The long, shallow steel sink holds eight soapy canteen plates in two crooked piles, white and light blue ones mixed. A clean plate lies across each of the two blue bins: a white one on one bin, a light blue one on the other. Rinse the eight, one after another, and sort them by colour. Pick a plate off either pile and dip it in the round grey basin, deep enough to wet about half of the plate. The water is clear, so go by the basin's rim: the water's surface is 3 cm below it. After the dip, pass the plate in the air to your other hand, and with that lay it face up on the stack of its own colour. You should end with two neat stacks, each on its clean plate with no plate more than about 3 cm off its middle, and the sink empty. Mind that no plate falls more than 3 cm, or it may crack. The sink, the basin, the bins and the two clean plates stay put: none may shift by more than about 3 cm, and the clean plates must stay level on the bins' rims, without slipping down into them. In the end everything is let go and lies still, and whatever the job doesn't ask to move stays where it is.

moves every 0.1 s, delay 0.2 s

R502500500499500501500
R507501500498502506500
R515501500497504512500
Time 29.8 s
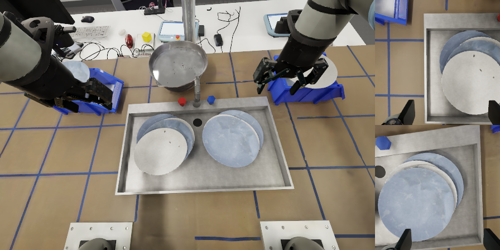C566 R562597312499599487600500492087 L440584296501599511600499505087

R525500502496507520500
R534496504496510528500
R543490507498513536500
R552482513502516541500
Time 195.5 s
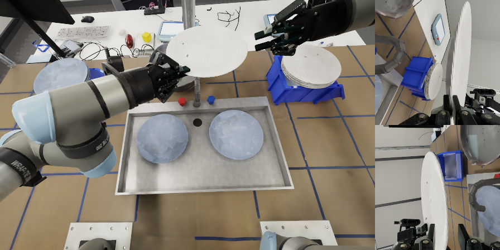C566 R545574339406533501533594491032 L501576320573532561516406531006

R478509502
R482508501
R485506500
R489505500500500500469
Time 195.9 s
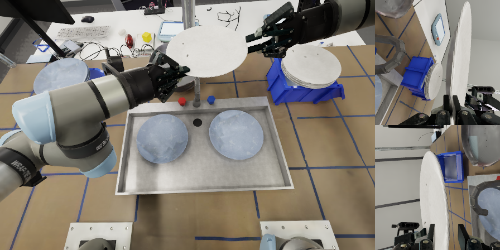C566 R539576340406533502533594492032 L501576320573532561516406531006

R491504500500500500469
R494503500500500500469
R496502500
R498501500500500500481
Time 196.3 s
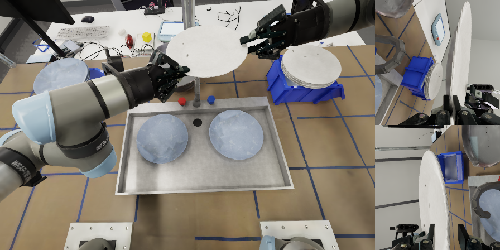C566 R537577340406533502533594492019 L501576320573532561516406531006

R499501499500500500495
R499501499500500500495
R499501499499500500495
R499499499 L501499499500500500524
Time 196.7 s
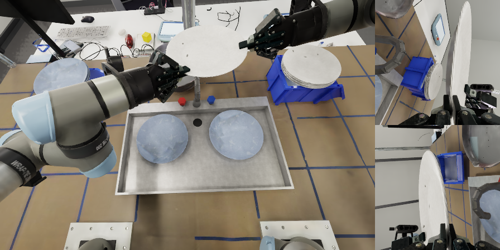C566 R536577340406533502533594492006 L501576320573532561516406531006

R499497499 L501497499500500500524
R499497499 L501497499500500500524
R500497499 L501497500500500500524
R502494501 L498493498500500500521
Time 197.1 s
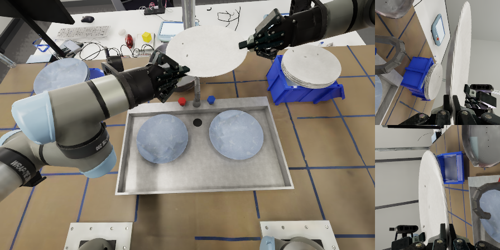C566 R536577340406533502533594491006 L501576320572532561516406531009

R506491504 L496488497500500500505
R508489506 L494483495
R510487507 L492480495
R511487508 L491479494
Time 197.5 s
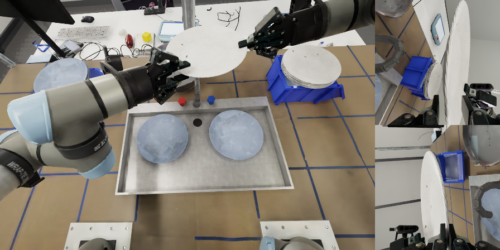C566 R536575340406533502533594491006 L500574320573532561516406531030

R511487508 L491478494
R509489507 L493482495
R507493506 L495487496
R505496504 L497492498
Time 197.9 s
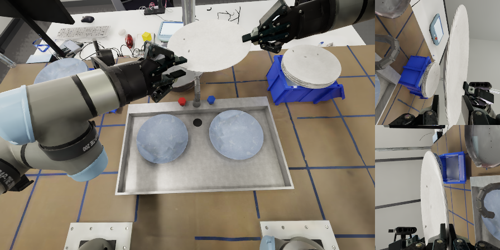C566 R538572341406533502533594491006 L498569318573532561516406531030

R504499503 L498495499
R503500502 L499497500
R503500502
R503501501
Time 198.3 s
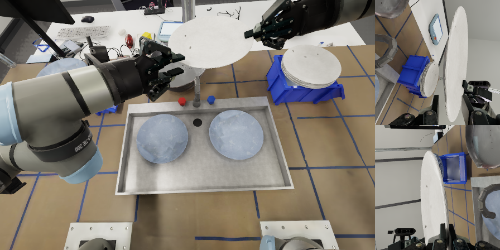C566 R539570342406533502533594491006 L498567317573532561516406531030

R502501501
hold
hold
hold
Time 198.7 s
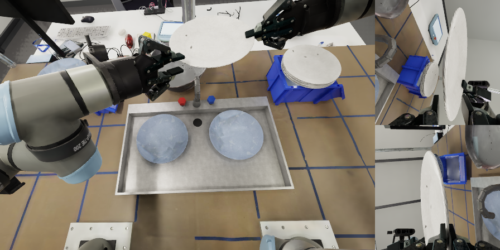C566 R540571342406533502533594491006 L497567317573532561516406531030

hold
R513505508501502500495
R550520528502508500495
R606542553503516500495
R600540549502515500495
R651560559503522500495
R621547543502517499495
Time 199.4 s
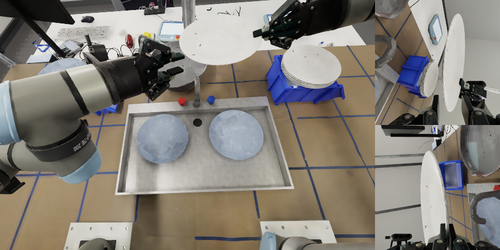C566 R554577350406533509532594490006 L497567318573532561516406531030

R592536530502513499495
R633551530502518499495
R605541522502514499495
R659562520503522499495
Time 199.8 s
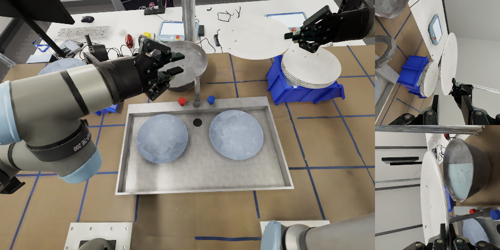C566 R582587361408533523531594487006 L497567318573532561516406531030

R627550512502517499495
R597538507502513500495
R621548499502516499495
R634554491502518499495
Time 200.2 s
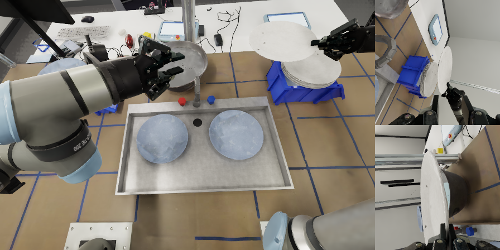C566 R614600365413533537529594484006 L497567318573532561516406531030

R615546490502516499495
R600540488502514499495
R565526490501509499495
R539516493501505500495
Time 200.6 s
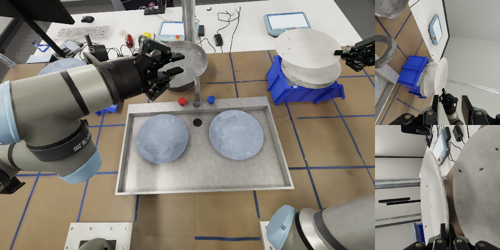C566 R641611364419533549528594482006 L497567318573532561516406531030

R521509496
R510504498
R504502499
R502501500
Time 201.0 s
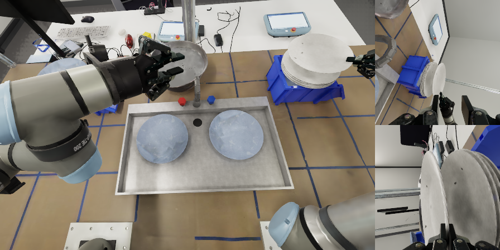C566 R651615363421533552527594482006 L497567318573532561516406531030

hold
hold
hold
hold
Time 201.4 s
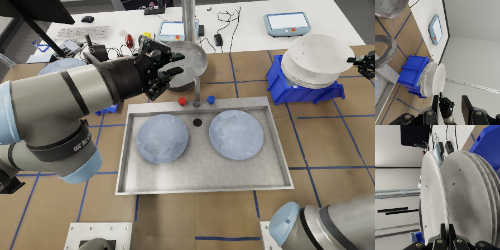C566 R651615363421533552527595482006 L497567318573532561516406531030

hold
R499505500
R499511500
R499517499
R499522499
R499524499
R499521499
R499518499
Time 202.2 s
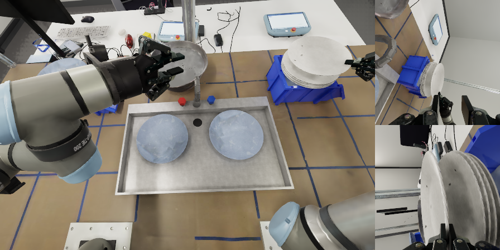C566 R651619363421533552527595482006 L497567318573532561516406531030

R499513499500500500514
R499510500500500500512
R499506500500500500512
R500504500500500500512
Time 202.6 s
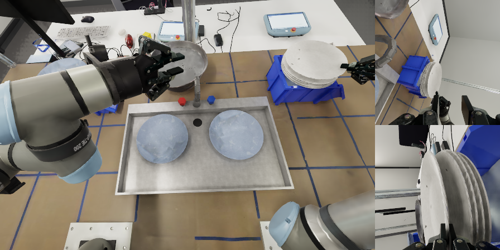C566 R651623362421533552527595482006 L497567318573532561516406531030

R500503500496500495500
R500503499493500490500
R504501496492500488500
R509498493492500487500
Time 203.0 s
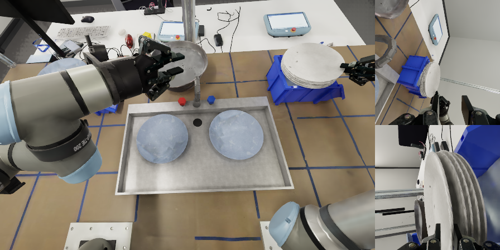C566 R652624362422535552529594481017 L497567318573532561516406531030

R513496491493500489500
R515496489494500490500
R516495489495500492500
R516495490496500493500
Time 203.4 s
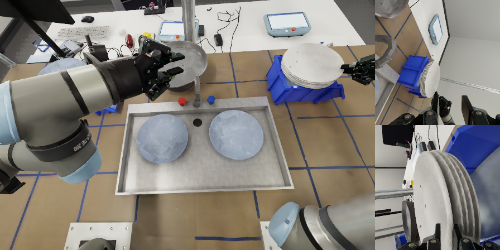C566 R653625361426545549538589475017 L497567318573532561516406531030

R514490491497500495514
R512485493498500496514
R511480493499500498514
R510477494500500499514
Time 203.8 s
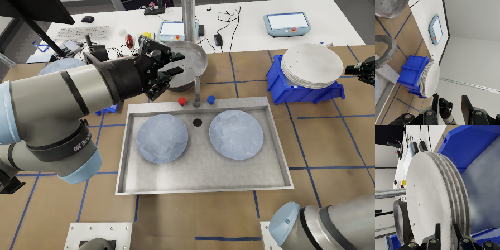C566 R657624359428551548542586472017 L497567318573532561516406531030

R509475494
R508477494
R506482495
R504487497
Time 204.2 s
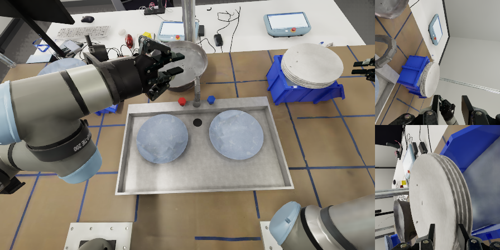C566 R659619357428551547542586471031 L497567318573532561516406531030

R503492498
R502494499
R501496499
R501496499
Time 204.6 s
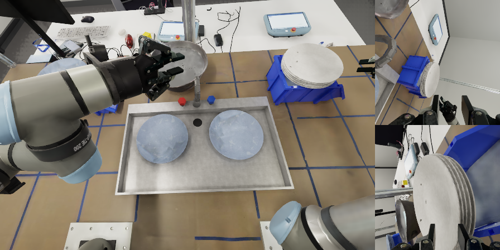C566 R660616357428551548542586472031 L497567318573532561516406531030

R500497499
R500498500
hold
hold
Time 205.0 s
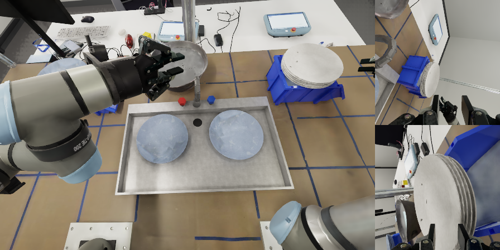C566 R660616357429551548543586472031 L497567318573532561516406531030

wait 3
L497501501499499501500
L491504505497498503500
L480508511495495506500
L468512515492493509500
L457516517489491513500
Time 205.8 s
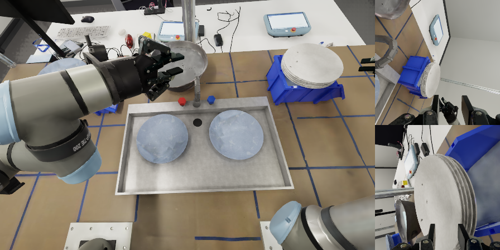C566 R660615357429551548543586472031 L496568318571534561517407532030

L447520516486490515500
L440523511484490518500
L437525504482491518500
L438525496482492518500
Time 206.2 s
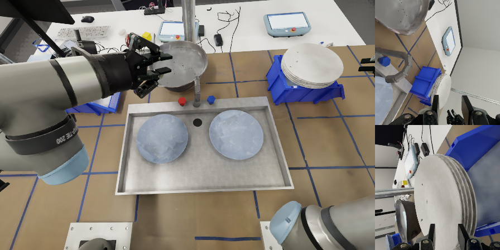C566 R660615357429551548543586472031 L486572322562547562524413542030

L442523490482494517500
L451519487484495514500
L463514487488497511500
L476509490492498507500
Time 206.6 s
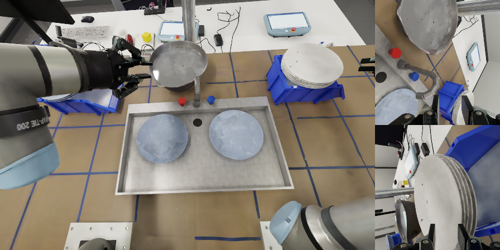C566 R660615357429551548543586472031 L471577322550564558533424556030

L486505494495499504500
L492503497498500502500
L496501499
L498500499
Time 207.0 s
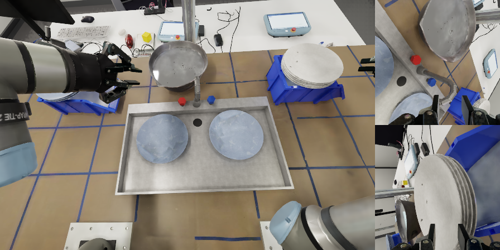C566 R660615357429551548543586472031 L466580319546571554536430562030

hold
hold
hold
hold
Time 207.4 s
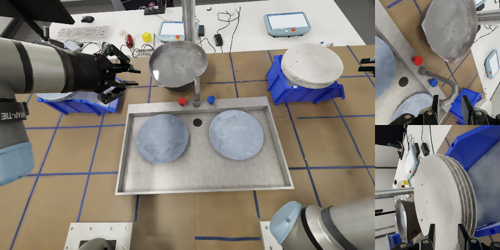C566 R660615357429551548543586472031 L465580319545571554536430562030

hold
R498501498
R492502495499500499500
R482505489498500499500
R470508481496500498500
R457512473495500498500
R445517464494501498500
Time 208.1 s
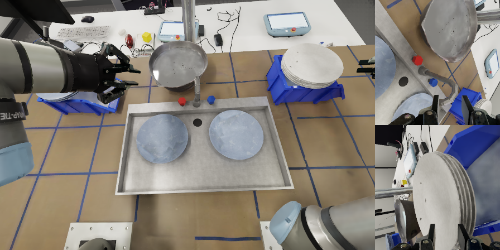C566 R658617355429552547543585471031 L465580319546571554536430562030

R433522456493501497500
R423527447492501497500
R413532439492501496500
R406537431491501496500
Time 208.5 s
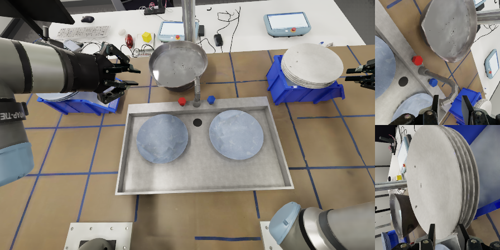C566 R644621346430556545544583466031 L465579319546571554536430562030

R401541424491501496500
R423533440493501497500
R422535436493502497500
R420538432493502496500
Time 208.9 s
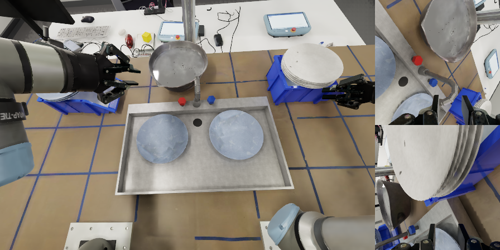C566 R622630330432561541547579460031 L465579319546571554536430562030

R414543424492502496500
R410547419492503496500
R431537436494502497500
R434538437495502497500
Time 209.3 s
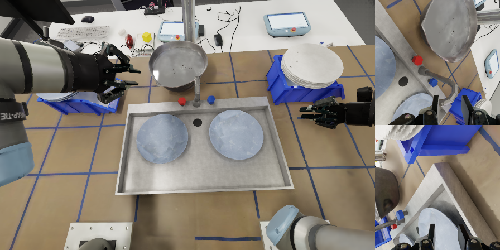C566 R603639313434565538548575454031 L465580319546571554536430562030

R438537439495502497500
R439537439495502496500
R443535442495502497500
R451530450496502497500
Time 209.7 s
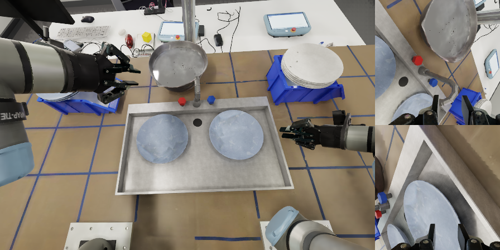C566 R587649298437569536549571450031 L465580319546571554536430562030

R464523462497502498500
R477515476
R487509486
R493504493
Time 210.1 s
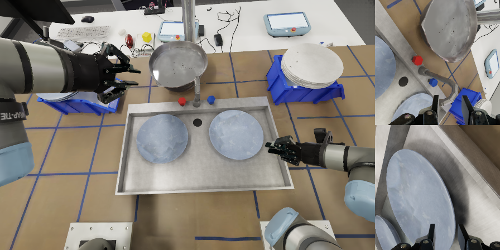C566 R576656287439571535549569447031 L465580319546571554536430562030

R497502497
R498501498
R499500499
hold
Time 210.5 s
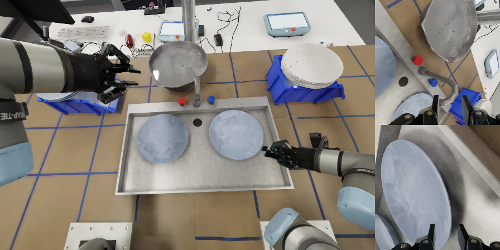C566 R575657285439571535549568446031 L465580319546571554536430562030

hold
hold
hold
hold
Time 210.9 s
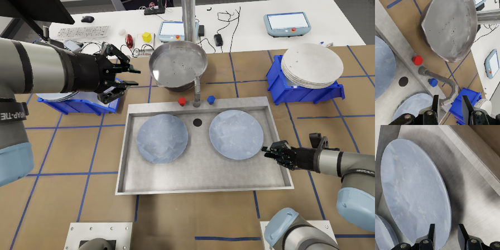C566 R574657285439572535550568446031 L465580319546571554536430562030

R497504502499500499500
R493509504
R490513506498500498500
R487516507498500498500
R486518507497500497500
R485519508497500497500
R485519508497500497500
